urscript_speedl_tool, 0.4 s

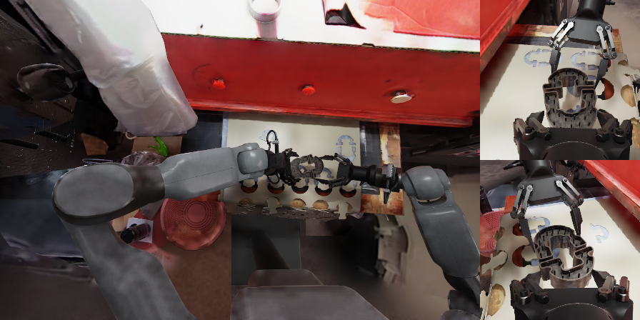R 288 757 89, -76 62 19, 25 0 97, 80. L 222 754 91, 71 70 4, 5 0 -100, 86. Camera 886, 0 99 16, 100 0 0

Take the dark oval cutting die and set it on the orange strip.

speedl(in_tool([-0.017, 0.006, -0.019, 0.01, 0.01, -0.01]), a=5) # right
rq_move(143) # right
speedl(in_tool([-0.019, 0.002, -0.025, 0.00, 0.01, 0.01]), a=5) # left
rq_move(0) # left
